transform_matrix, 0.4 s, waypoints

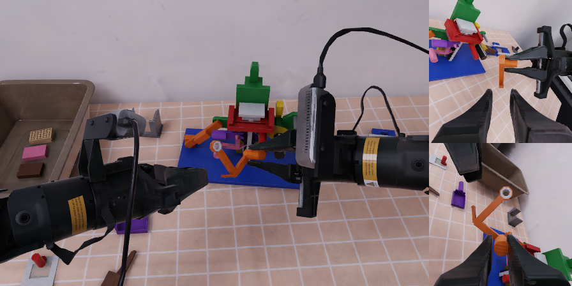R 331 -34 179, 41 82 -39, 77 -9 63, 13. L 287 53 192, 49 -81 -33, -55 -58 60, 20. Camera 14 18 543, 68 2 -73, -1 -100 -3
right matrix: -0.478 0.775 0.415 0.331 0.561 -0.094 0.822 -0.034 0.676 0.626 -0.390 0.179; gripper: 0.013
left matrix: 0.678 -0.550 0.487 0.287 0.113 -0.577 -0.809 0.053 0.726 0.604 -0.329 0.192; gripper: 0.020

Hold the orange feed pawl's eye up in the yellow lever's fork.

right matrix: -0.479 0.773 0.415 0.331 0.561 -0.095 0.823 -0.034 0.675 0.627 -0.388 0.179; gripper: 0.000
left matrix: 0.678 -0.544 0.494 0.308 0.119 -0.582 -0.804 0.013 0.726 0.604 -0.330 0.174; gripper: 0.018
